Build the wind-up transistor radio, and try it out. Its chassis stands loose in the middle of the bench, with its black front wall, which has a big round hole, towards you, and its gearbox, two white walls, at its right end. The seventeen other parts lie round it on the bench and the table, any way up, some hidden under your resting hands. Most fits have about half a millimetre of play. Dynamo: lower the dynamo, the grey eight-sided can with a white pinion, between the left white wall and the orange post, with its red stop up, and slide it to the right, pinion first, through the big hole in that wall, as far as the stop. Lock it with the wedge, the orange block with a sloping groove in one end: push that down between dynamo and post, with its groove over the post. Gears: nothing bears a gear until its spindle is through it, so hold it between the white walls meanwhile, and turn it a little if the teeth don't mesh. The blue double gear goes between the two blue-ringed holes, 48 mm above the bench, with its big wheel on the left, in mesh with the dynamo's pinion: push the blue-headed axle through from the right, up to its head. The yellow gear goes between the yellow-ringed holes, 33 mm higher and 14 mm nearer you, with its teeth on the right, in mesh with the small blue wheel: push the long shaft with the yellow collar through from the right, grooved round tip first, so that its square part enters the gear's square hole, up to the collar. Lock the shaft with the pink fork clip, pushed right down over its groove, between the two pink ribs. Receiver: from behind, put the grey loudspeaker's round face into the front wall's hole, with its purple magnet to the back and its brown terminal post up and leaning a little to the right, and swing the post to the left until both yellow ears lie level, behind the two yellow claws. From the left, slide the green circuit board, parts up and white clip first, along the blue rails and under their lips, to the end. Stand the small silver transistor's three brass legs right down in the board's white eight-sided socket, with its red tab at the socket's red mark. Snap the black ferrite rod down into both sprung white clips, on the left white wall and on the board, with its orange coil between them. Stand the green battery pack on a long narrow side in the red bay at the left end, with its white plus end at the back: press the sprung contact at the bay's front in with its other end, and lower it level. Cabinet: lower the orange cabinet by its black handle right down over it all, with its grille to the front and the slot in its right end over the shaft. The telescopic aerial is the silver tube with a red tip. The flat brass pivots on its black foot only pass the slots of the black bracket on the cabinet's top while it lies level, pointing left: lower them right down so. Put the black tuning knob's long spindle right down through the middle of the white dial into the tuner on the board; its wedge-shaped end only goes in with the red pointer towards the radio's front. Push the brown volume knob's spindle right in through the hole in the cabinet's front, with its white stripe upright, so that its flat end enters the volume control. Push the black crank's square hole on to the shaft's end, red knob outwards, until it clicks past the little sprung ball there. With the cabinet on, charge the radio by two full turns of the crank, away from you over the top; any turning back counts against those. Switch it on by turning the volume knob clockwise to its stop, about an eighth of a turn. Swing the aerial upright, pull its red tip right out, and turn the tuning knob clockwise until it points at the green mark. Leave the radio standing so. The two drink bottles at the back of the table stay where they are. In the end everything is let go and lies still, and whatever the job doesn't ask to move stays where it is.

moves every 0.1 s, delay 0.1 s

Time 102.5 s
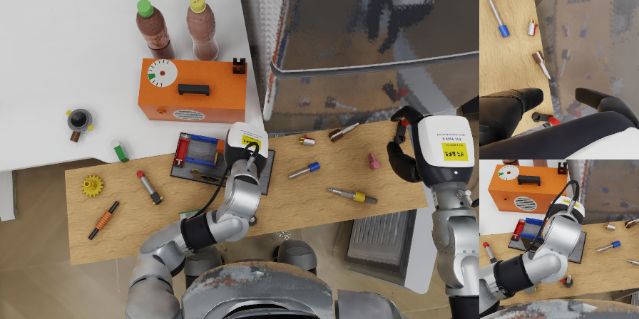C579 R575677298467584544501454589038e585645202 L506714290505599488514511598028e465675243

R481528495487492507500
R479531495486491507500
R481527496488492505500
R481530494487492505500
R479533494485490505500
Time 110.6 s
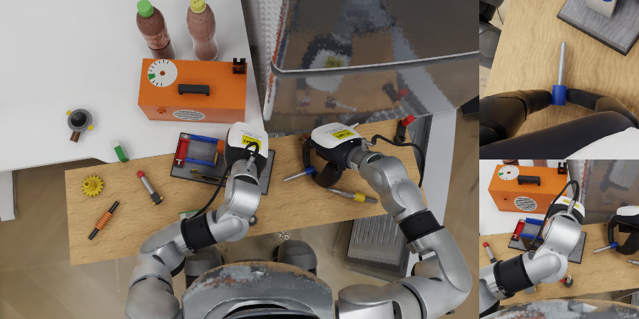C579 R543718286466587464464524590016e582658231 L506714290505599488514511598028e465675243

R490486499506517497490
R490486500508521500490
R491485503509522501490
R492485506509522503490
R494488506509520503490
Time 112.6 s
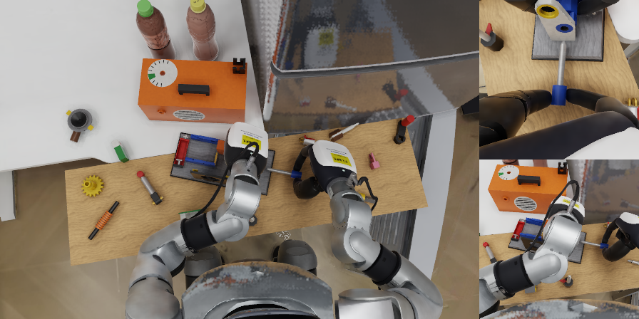C579 R534714284449586496514513598016e576669223 L506714290505599488514511598028e465675243

hold
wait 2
R498500501501500500490
R495499502502500500490
R493499503503501501490
R496499503
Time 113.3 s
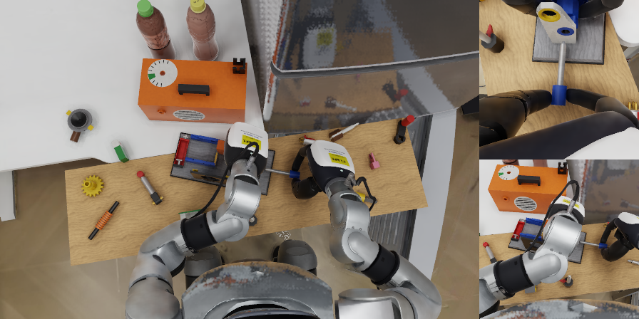C579 R533714284449586496513512598016e575669224 L506714290505599488514511598028e465675243

R498499502
hold
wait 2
L500499499
hold
hold
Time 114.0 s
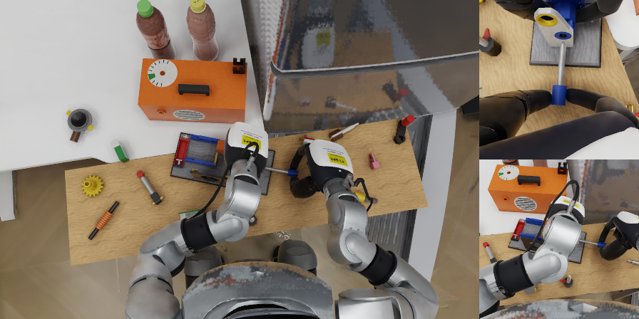C579 R532714285448586498514511598016e575670224 L506714290505599488514511598028e465675243

hold
hold
R497500500
R494500501
R492500502
R494500501
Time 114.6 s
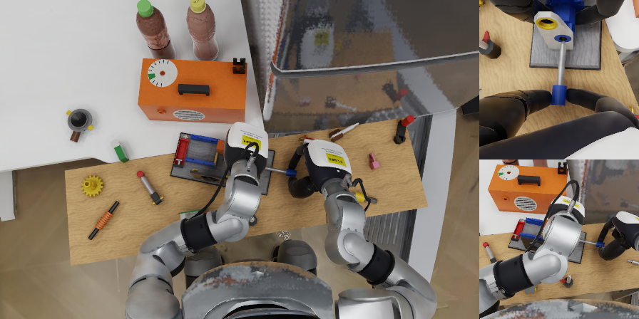C579 R531713285448585499514510599016e574670224 L506714290505599488514511598028e465675243

R497502499
R500502499
hold
hold
R498501501
R495501502
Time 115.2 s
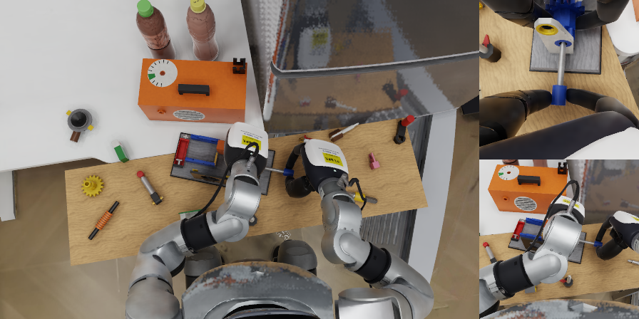C579 R530713285448585498514510598016e573671226 L506714290505599488514511598028e465675243

R494501502500500499490
R496501501
hold
hold
hold
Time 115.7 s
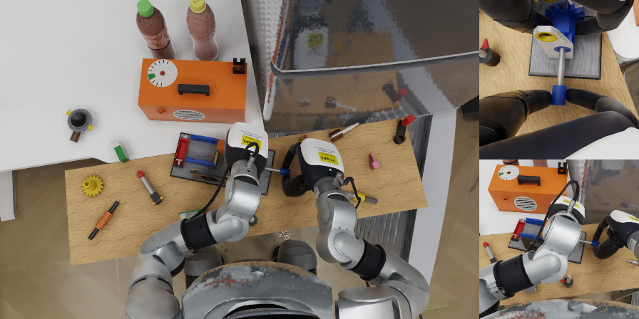C579 R528714286449586498514510599016e572671228 L506714290505599488514511598028e465675243

R498500501
R495500501
R495500501
R496499501
R496498501
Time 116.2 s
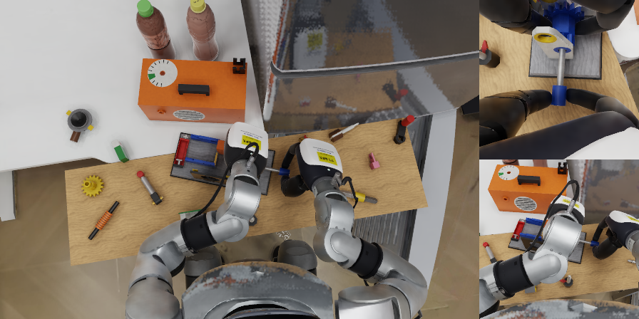C579 R527714286449586498515511598016e571672229 L506714290505599488514511598028e465675243

R496498502
R496498502
R496498502
R496498502
R496498502
R496498502
R497498501
R497498501 L500500500
R497498502 L500499500
R497498502
R498498501
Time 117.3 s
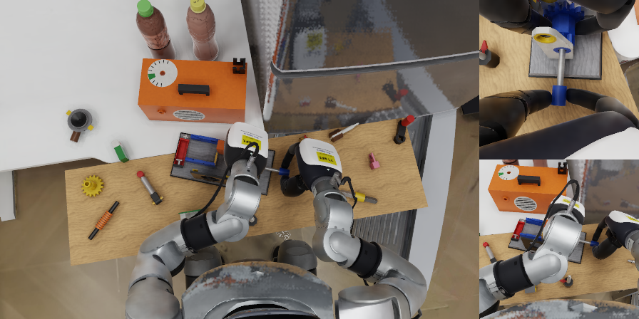C579 R527714286450586498515511598016e571672229 L506714290505599488514511598028e465674243

R498499501
hold
R500499499
hold
hold
hold
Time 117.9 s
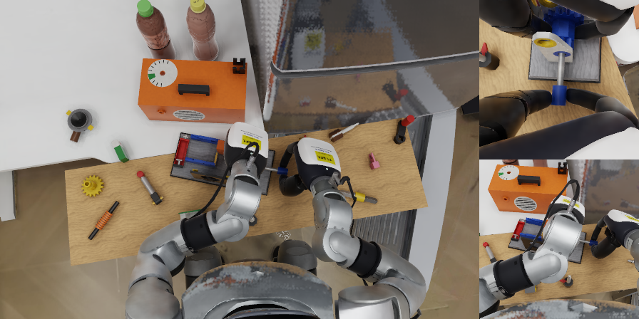C579 R526713286449586499514510598016e571672229 L506714290505599488514511598028e465674243

hold
hold
L500499500
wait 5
L500500500500500500514
L500500500500500500512
L500501500500500500510
L500501500
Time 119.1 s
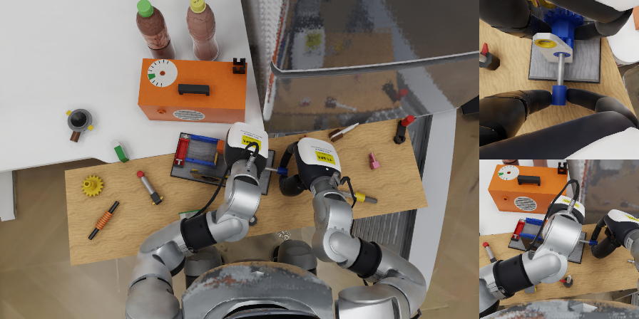C579 R526713286449586499514510599016e571672230 L506714290505599488514511598028e465674243

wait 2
R497501500
R494501501
R492501501
R494501501
R494501501
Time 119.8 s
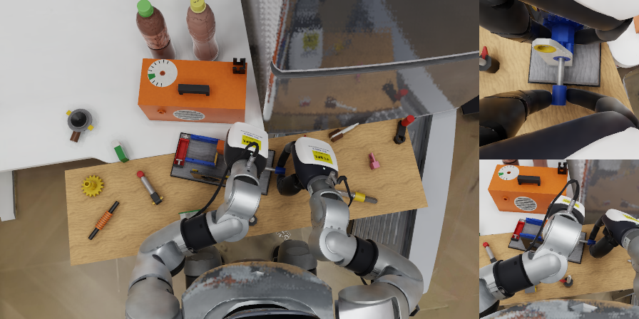C579 R525713286449586499514510598016e569673231 L506714290505599488514511598028e465674243

R493501501e491507500
R491501501e489508500
R494501502
R494501501
R493501502
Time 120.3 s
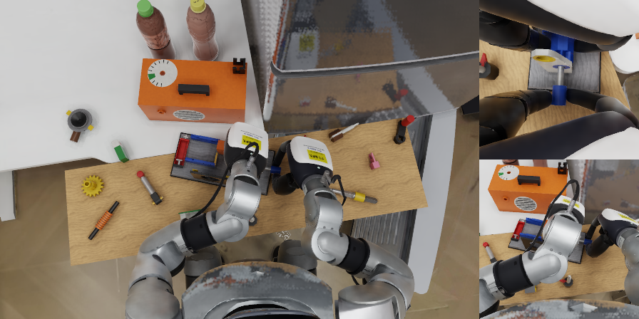C579 R522713287449586499514510598016e567674232 L507714290505599488514511598028e465674243

R491501502
R494501501
R497501500e494504497
Re496504495
hold
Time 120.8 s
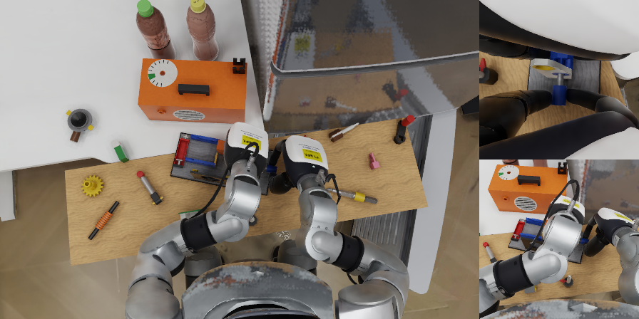C579 R520713287449586499514510598016e565675233 L507714290505599488514511598028e465674243

hold
hold
hold
R497501500
R495501501
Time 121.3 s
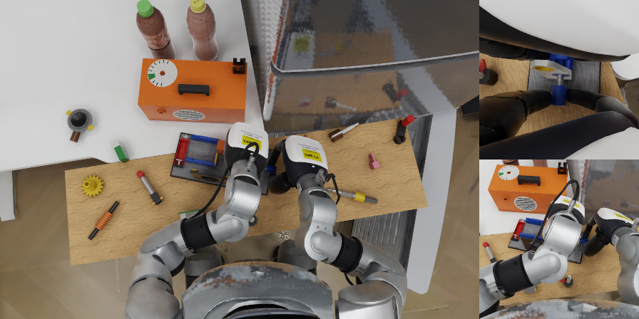C579 R520713287449586499514510598016e564676233 L507714290505599488514511598028e465674243

R493501501
R492500502
R495500501e492504499
R498500500e494504496
hold
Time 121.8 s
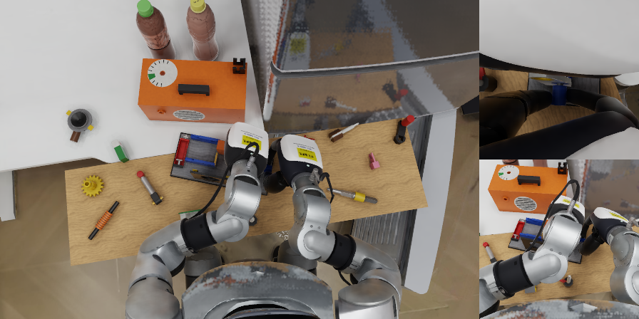C579 R517713288449586499515510598016e562676234 L507714290505599488514511598029e465675243

hold
hold
R498500500
R496500500500499500490
R497501499
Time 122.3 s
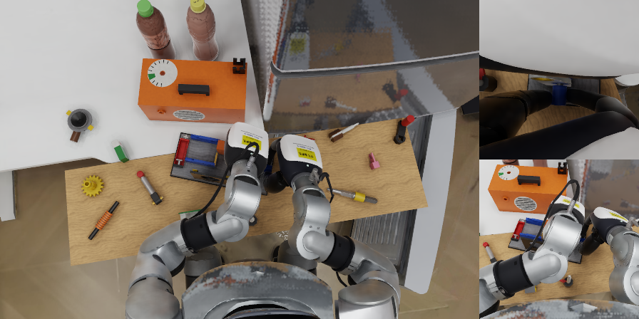C579 R517713288449586499514510598016e561677233 L507714290505599488514511598029e465675243

R497500499
R497500499
R497500499
R497500500
R498500499
R498500499
hold
R497500499
R497500500
R497500500
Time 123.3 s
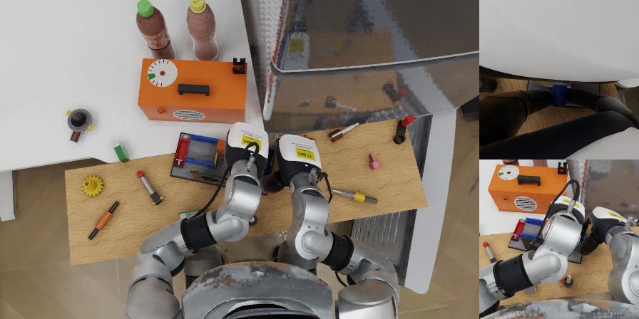C579 R517713288449586499514510599016e561677233 L507714290505599488514511598029e465674243

R498500500
R498500500
R498500500
R498500500
R498500500
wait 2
R499500501500499500518
R500501502500500500518
R500501502500500500513
R502500503500501500505
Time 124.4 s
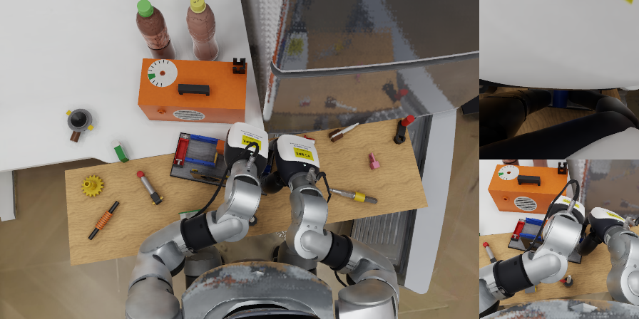C579 R516714288450586498513510599021e560677234 L507714290505599488514511598029e465674243

R502499502500501500505
R502499502500501500505
R502499502
R502499502
R502499502
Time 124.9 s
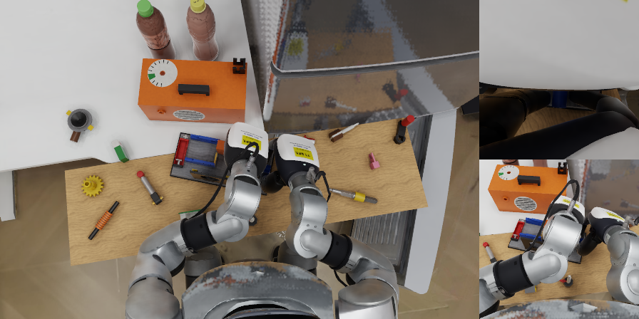C579 R516714288450586497513511599023e560677234 L507714290505599488514511598029e465674243

R502499502
R502499501
R502500501e498502496
Re498502496
R502500501
hold
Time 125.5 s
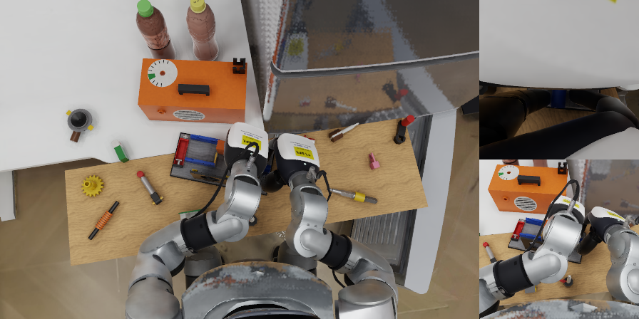C579 R516714288449586498513511599023e560677233 L507714290505599488514511598029e465674243

hold
hold
hold
hold
hold
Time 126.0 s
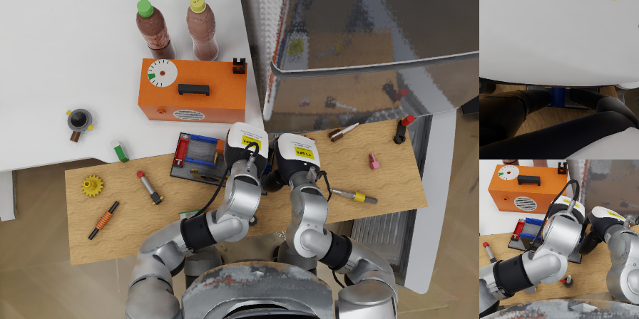C579 R516714288449586498514510599023e560678233 L507714290505599488514511598029e465675243

L500500499500500500509
L500501499500500500509
L500500500500500500506
L499500500
hold
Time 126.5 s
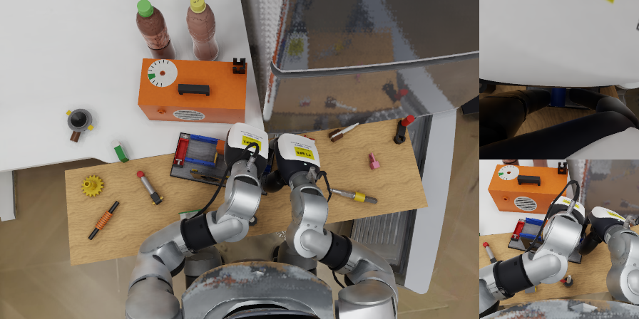C579 R516714288450586498514510599023e560678233 L506714290505599488514512598033e465675242

hold
hold
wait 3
R502497501
R503494501
R503491501
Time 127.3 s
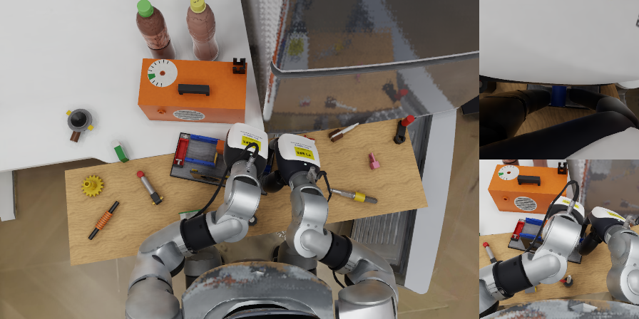C579 R517714288450586497513511598023e560677233 L506714290505599488514511598033e465675242

R504490502
R505490501502500500500e500501496
R506490501502500499500e500502494
R510487504504501498500
R513485505506501497500
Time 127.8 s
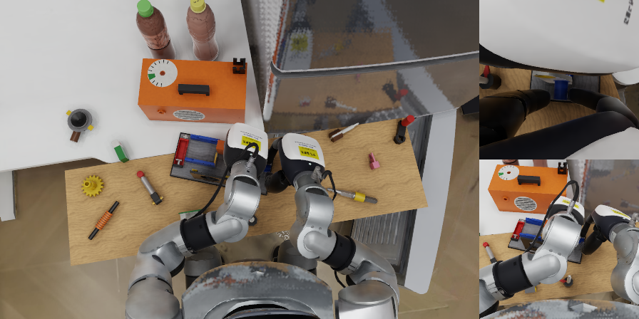C579 R519710288451587499514510599023e562677232 L506714290505599488514511598033e464674243

R520481504508501496500 L500495500e498495507
R528475505511501494500 L500489500e498493510
R523479505509501495500 L501491499
R523477505510501495500 L501492498
R526476505510501494500e514493486 L500491498
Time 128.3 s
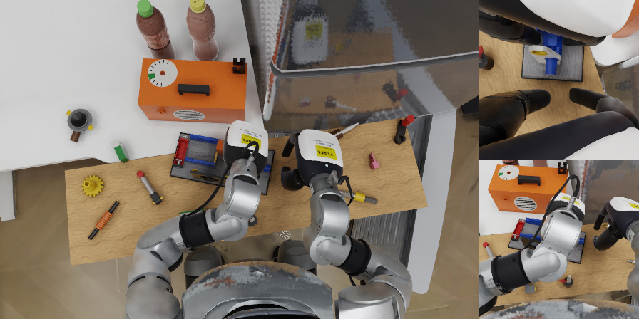C579 R528703290457590509515497599023e568674230 L506711290505599488514511598033e464673245

R534472506513501493500e518490481 L500488500
R523477508511501495500 L500491501
R523476508511500495500 L499489502
R525476506511500495500 L499487501
R531473506512501493500 L499484502
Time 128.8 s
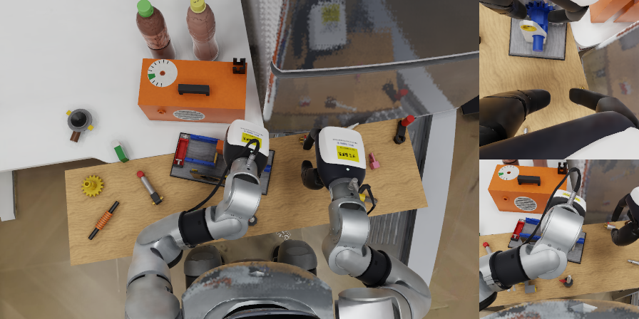C579 R541694291466591523514481597023e574670223 L507707289505599488514512598033e464671247

R529472507512501494500 L499485502
R529471508513501494500 L498487502
R532470507513501493500e507488470 L499490501
R531467509515501493500e501491468 L499493501
R528462510516499493500 L499494502
